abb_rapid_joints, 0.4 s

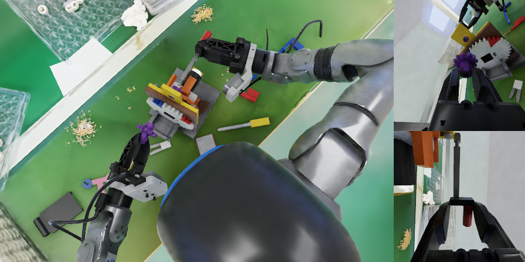R joints -19 -80 57 -5 -25 -5 -49, 287 -193 183, 86 51 -3, 1 3 100, 34. L joints -28 76 -53 -29 3 -13 9, 232 26 183, 48 -86 -18, -57 -15 -81, 18. Camera 91 14 765, 14 -13 -98, -69 -72 0
T_ROB_R: MoveAbsJ [-19.4,-80.3,56.6,-5.4,-25.2,-5.4,-49.0], vmax, fine, tool0;
T_ROB_R: g_MoveTo 34.0;
T_ROB_L: MoveAbsJ [-27.8,76.0,-53.1,-29.2,3.2,-13.2,9.2], vmax, fine, tool0;
T_ROB_L: g_MoveTo 17.7;

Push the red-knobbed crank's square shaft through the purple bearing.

T_ROB_R: MoveAbsJ [-19.4,-80.4,56.6,-5.5,-25.2,-5.4,-49.0], vmax, fine, tool0;
T_ROB_R: g_MoveTo 0.0;
T_ROB_L: MoveAbsJ [-27.3,76.2,-53.3,-29.6,2.7,-13.3,9.2], vmax, fine, tool0;
T_ROB_L: g_MoveTo 0.0;
